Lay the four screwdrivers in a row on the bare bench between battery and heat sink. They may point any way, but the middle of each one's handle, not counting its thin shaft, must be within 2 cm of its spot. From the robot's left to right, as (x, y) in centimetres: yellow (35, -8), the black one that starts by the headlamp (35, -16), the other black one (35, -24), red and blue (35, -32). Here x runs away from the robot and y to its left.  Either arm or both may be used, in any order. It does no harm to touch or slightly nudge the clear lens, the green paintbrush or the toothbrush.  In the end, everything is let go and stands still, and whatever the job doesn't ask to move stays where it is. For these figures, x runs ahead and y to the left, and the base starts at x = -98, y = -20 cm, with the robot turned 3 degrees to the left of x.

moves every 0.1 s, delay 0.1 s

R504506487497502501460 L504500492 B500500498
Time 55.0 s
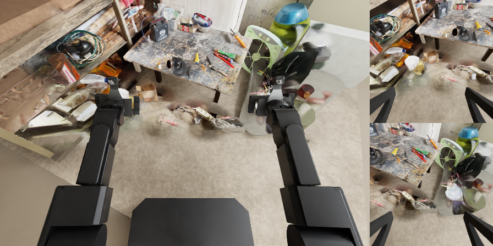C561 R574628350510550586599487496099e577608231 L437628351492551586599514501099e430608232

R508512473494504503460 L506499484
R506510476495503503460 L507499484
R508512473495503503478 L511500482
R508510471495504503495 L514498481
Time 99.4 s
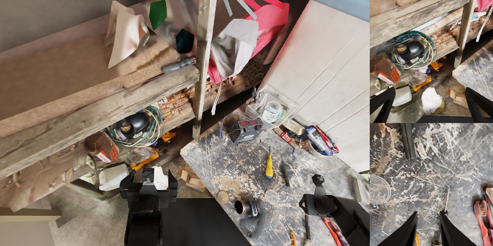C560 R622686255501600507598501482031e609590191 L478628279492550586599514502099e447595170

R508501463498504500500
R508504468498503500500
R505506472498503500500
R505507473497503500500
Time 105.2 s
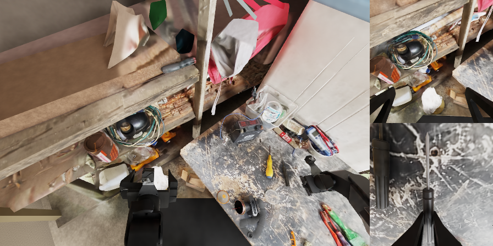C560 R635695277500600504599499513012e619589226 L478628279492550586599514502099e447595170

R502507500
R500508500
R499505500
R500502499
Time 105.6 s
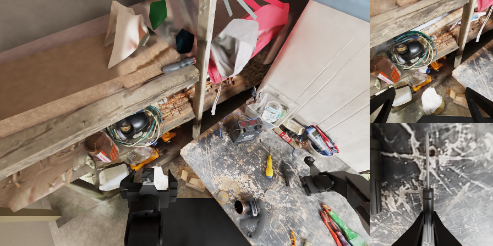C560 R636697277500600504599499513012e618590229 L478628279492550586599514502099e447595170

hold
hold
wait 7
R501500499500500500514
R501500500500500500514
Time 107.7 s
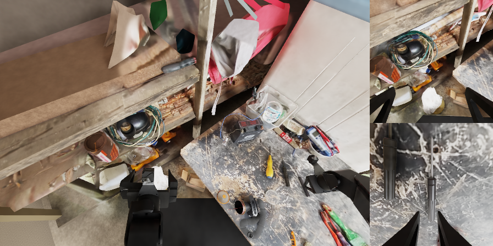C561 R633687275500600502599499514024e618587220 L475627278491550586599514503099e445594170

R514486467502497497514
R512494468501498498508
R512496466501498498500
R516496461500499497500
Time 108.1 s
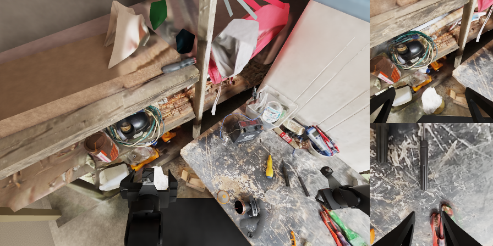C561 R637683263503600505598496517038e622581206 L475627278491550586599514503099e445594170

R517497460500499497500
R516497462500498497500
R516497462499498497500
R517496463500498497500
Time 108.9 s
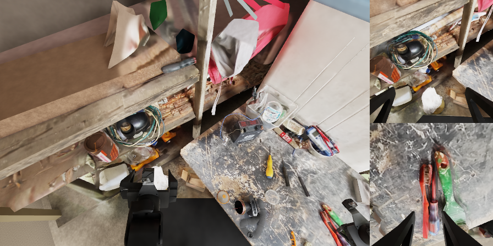C561 R647682236508599508597490522038e625572192 L475627278491550586599514503099e445594170

R516502463498499497500
R515503468498500497500
R514502474498500498500
R511501477
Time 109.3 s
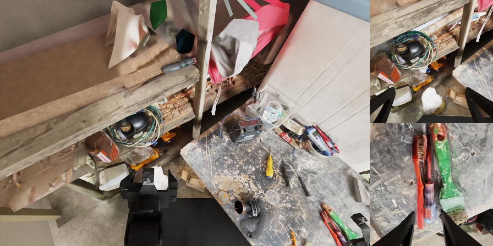C561 R651684227511599509596487523038e625569189 L475627278491550586599514503099e445594170

R508504483497500498500
R505507488
R502509492
R502508498
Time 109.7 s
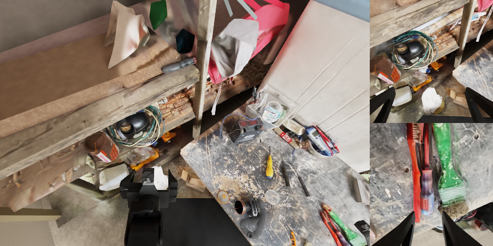C561 R654685221513599507596486524038e626569189 L475627278491550586599514503099e445594170

R500508502
R499509499
R498509497
R498506497
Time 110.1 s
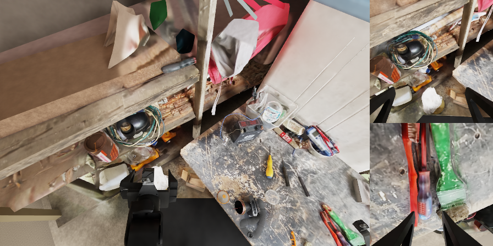C561 R654688222513599507596485524038e625571192 L475627278491550586599514503099e445594170

R498503498
R499502499
R499502500
R499502500
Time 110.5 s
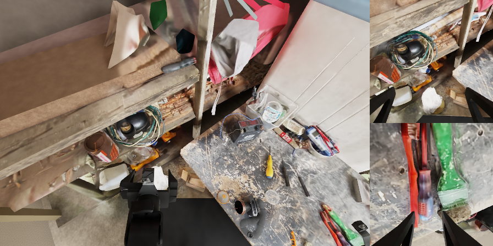C561 R654688221513599506596486524038e625572192 L475627278491550586599514503099e445594170

R498501500
R498501499
R498501499
hold
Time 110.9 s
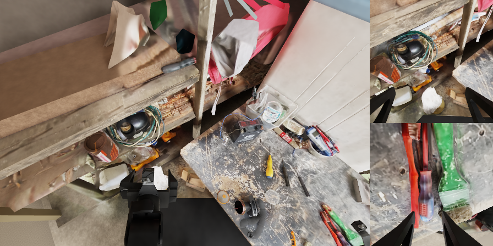C561 R654689221513599507596486524038e625572192 L475627278491550586599514503099e445594170

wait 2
R501507496
R502513493500502500500
R501516493
R500513496
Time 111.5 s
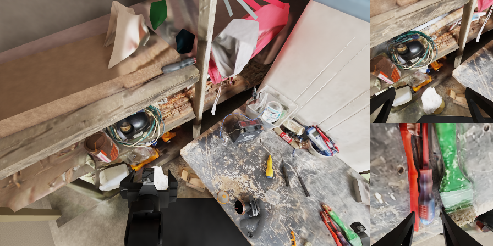C561 R654692220513599507596486523038e624574194 L475627278491550586599514503099e445594170

R501509497
R502507498
R501504499
hold
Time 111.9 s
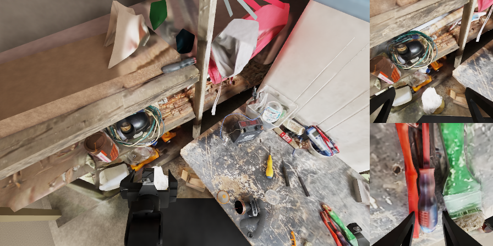C561 R655695220513599507596485522038e623577197 L475627278491550586599514503099e445594170

R499500500500500500462
R500500500500500500462
R499500500500500500475
R499500500500500500475
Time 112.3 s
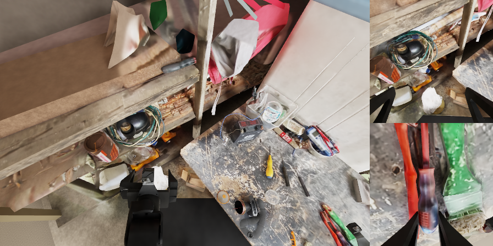C561 R655695220514599507596485522026e623577197 L475627278491550586599514503099e445594170

R499500500501500500475
R500485502
R500470504500499500490
R500469519502495499490
R506475535502493498490
R504482551504493498490
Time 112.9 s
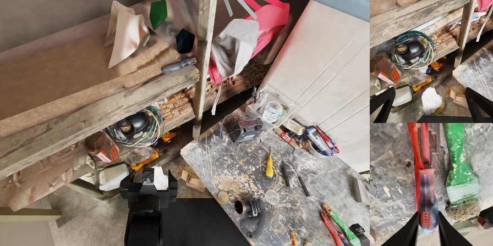C561 R652689220513599504596486524026e624572191 L475627278491550586599514503099e445594170

R503487540504495499490
R503492537504495498490
R504495536502495498490
R502496546502494498490
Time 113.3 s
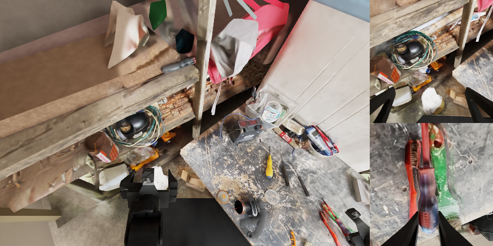C560 R655687231514599508595484528026e628573193 L478628279492550586599514502099e447595170

R505495536502495498490
R506495532502496498490
R506496530500495497490
R505497540501494497490
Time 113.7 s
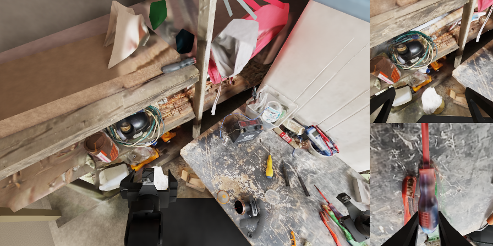C561 R651686246515598510592482535026e626575201 L475627278491550586599514503099e445594170

R506495533502496498490
R507501526501497498490
R508506520499496498490
R506508522500497498490
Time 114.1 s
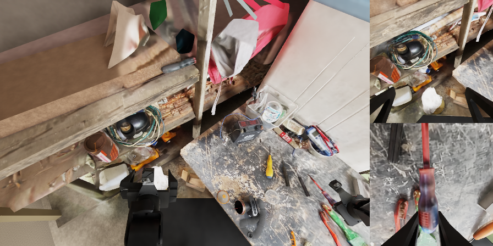C561 R652686257517598512589480541026e626577209 L475627278491550586599514503099e445594170

R505505523
R501506511500499499490
R501509502
R502510499
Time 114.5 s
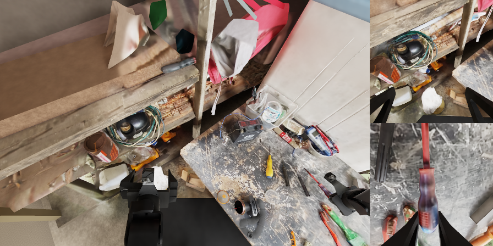C561 R653689265518597514587478544026e625579217 L475627278491550586599514503099e445594170

R503509499
R502508500
R503507500
R503507500
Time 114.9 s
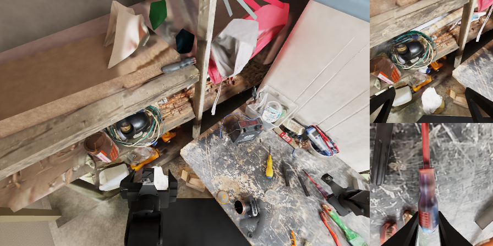C561 R653692264518597514587478545026e624581220 L475627278491550586599514503099e445594170

R503507500
R502505500
R503502500
R503499500
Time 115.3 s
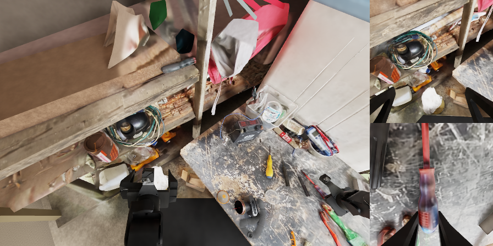C561 R653695264518598513587478544026e623582223 L475627278491550586599514503099e445594170

R503499501
R503498502
R503498502
R503498502
R503498502
R502499501
hold
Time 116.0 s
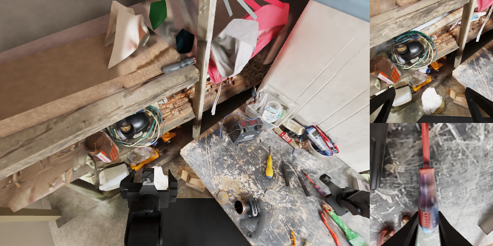C561 R653695265518597514587478544026e622582223 L475627278491550586599514503099e445594170

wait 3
R500500499499500500514
R500500500499500500514
R500500501500500500513
hold
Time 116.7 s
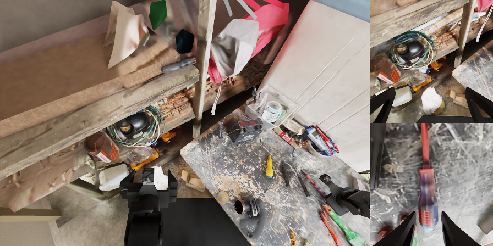C561 R653695265518597514587478544037e622582223 L475627278491550586599514503099e445594170

hold
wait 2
R500488498
R500476497
R502462492
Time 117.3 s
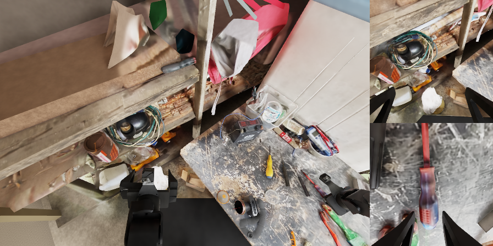C561 R652693264518598511587478544038e623581221 L475627278491550586599514503099e445594170

R507454486
R506455483502498500500
R503459485502497501500
R499476493502498501500
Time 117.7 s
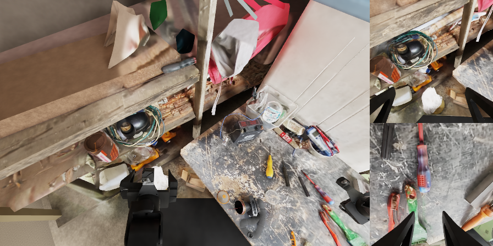C561 R655678257518598512588478543038e629572206 L475627278491550586599514503099e445594170

R498489500
R497497503
R497497504
R498498503
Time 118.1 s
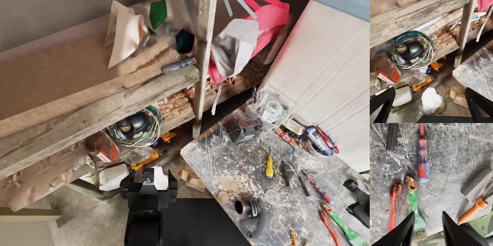C561 R656674255518598512587478545038e631568202 L475627278491550586599514503099e445594170

R497498503
R498498502
hold
hold
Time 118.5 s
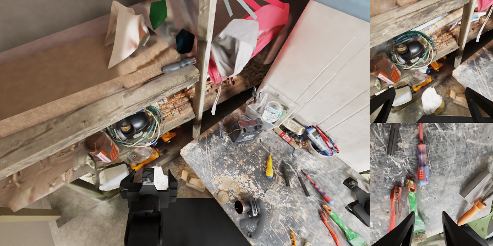C561 R655673257518597514587478544038e631568202 L475627278491550586599514503099e445594170

R500501497
R500501497
R500500498
R500500498
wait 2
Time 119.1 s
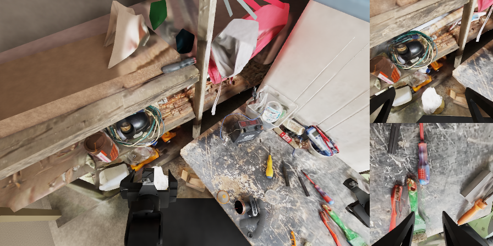C561 R655673256518598513587478544038e631568202 L475627278491550586599514503099e445594170

hold
hold
hold
hold
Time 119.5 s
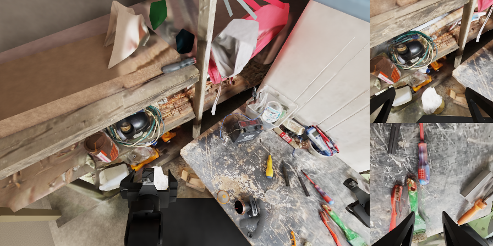C561 R655673256518598513587478544038e631568202 L475627278491550586599514503099e445594170

hold
hold
hold
hold
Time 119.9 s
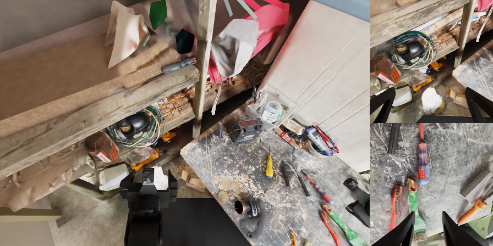C561 R655673256518598513587478544038e631568202 L475627278491550586599514503099e445594170

hold
hold
hold
hold
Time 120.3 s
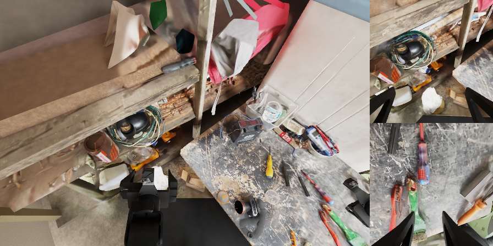C561 R655673256518598513587478544038e631568202 L475627278491550586599514503099e445594170

done
